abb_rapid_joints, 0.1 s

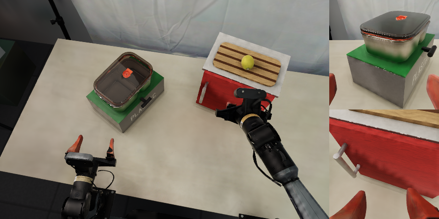R joints 38 78 -67 -21 40 36, 355 -142 276, 71 13 -69, 12 -99 -6, 46. L joints 2 2 0 0 14 3, 184 306 194, 98 6 -18, 5 -100 -6, 99. Camera -19 33 970, 42 7 -90, 17 -99 0
T_ROB_R: MoveAbsJ [37.9,78.4,-67.1,-21.0,40.3,35.9], vmax, fine, tool0;
T_ROB_R: g_MoveTo 45.6;
T_ROB_L: MoveAbsJ [1.6,2.3,-0.1,0.0,13.7,2.7], vmax, fine, tool0;
T_ROB_L: g_MoveTo 99.0;

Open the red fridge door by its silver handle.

T_ROB_R: MoveAbsJ [41.2,83.8,-72.4,-23.6,42.8,38.7], vmax, fine, tool0;
T_ROB_R: g_MoveTo 45.3;
